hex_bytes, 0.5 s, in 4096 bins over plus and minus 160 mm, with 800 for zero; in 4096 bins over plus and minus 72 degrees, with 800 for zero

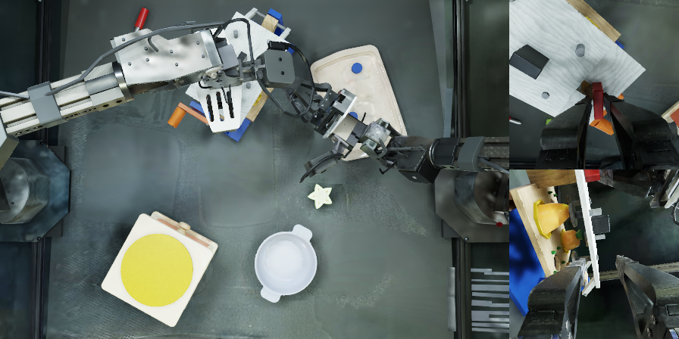R 59 709 189, -86 0 52, 6 -99 10, 30. L -62 697 165, 1 100 0, 17 0 -99, 10. Camera 856, 0 100 6, 100 0 0

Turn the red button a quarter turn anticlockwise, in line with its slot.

80080080080080080085D8037F78008048033C0FFF
